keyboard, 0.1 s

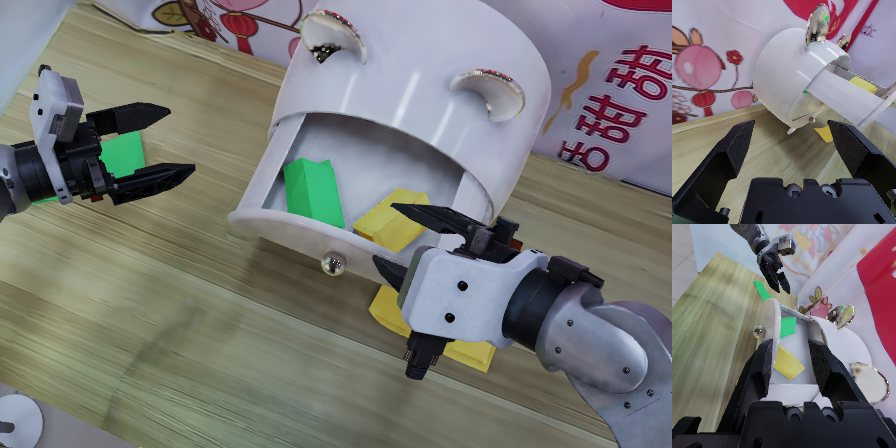R 43 447 153, -71 43 56, 32 -52 79, 38. L -156 536 283, 90 20 38, 42 -30 -86, 82. Camera 711, 0 94 35, 100 0 0

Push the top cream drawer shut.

R> a4 f7 s5 i6 q1 l2 x1
